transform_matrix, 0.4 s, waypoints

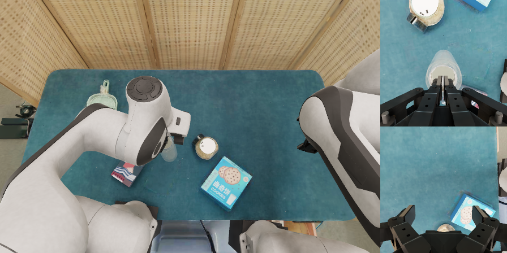R 326 -256 302, -3 3 -100, -100 5 3, 85. L 277 159 206, 0 0 -100, -100 3 0, 3. Camera 77 41 875, 36 5 -93, 14 -99 0
right matrix: -0.053 -0.998 -0.032 0.326 -0.998 0.052 0.027 -0.256 -0.025 0.034 -0.999 0.302; gripper: 0.085
left matrix: -0.028 -1.000 0.000 0.277 -1.000 0.028 0.002 0.159 -0.002 0.000 -1.000 0.206; gripper: 0.003

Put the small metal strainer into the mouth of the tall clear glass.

left matrix: -0.028 -1.000 -0.002 0.277 -1.000 0.028 0.000 0.158 0.000 0.002 -1.000 0.196; gripper: 0.000
